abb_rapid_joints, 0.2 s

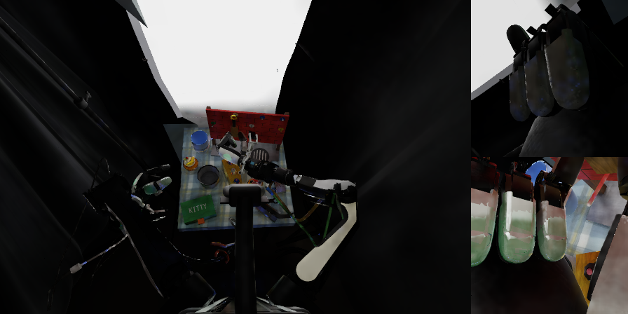R joints -25 -81 69 -25 16 -145, 556 27 179, 86 -3 -51, -4 -100 -2, 29, tips 49 104 68, 59 57 79, 27 85 -5, 45 78 -12, 57 81 -32. L joints 103 -36 45 -32 -77 -57, 360 282 195, 57 -64 52, 80 28 -52, 73, tips 33 -123 75, 38 -26 84, 18 -76 6, 34 -76 -8, 48 -75 -21. Camera -30 3 1076, 47 2 -88, 1 -100 -1
T_ROB_R: MoveAbsJ [-24.8,-80.5,68.8,-24.6,15.7,-145.2], vmax, fine, tool0;
T_ROB_R: g_MoveTo 28.8;
T_ROB_R: Set_thumb [49.5,104.4,68.5];
T_ROB_R: Set_index [59.0,57.4,79.5];
T_ROB_R: Set_middle [27.1,84.9,-4.5];
T_ROB_R: Set_ring [45.1,78.2,-12.1];
T_ROB_R: Set_little [56.7,80.5,-31.7];
T_ROB_L: MoveAbsJ [102.9,-35.6,45.4,-32.1,-77.5,-57.1], vmax, fine, tool0;
T_ROB_L: g_MoveTo 72.6;
T_ROB_L: Set_thumb [33.3,-122.5,75.1];
T_ROB_L: Set_index [38.4,-26.2,84.4];
T_ROB_L: Set_middle [18.4,-76.0,5.5];
T_ROB_L: Set_ring [33.6,-75.6,-7.8];
T_ROB_L: Set_little [48.5,-75.3,-21.1];

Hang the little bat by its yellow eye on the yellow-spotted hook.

T_ROB_R: MoveAbsJ [-24.9,-79.7,67.2,-21.3,15.7,-148.1], vmax, fine, tool0;
T_ROB_R: g_MoveTo 0.0;
T_ROB_R: Set_thumb [49.5,104.6,68.5];
T_ROB_L: g_MoveTo 77.8;
T_ROB_L: Set_thumb [33.5,-122.0,75.1];
T_ROB_L: Set_index [38.4,-26.3,84.4];
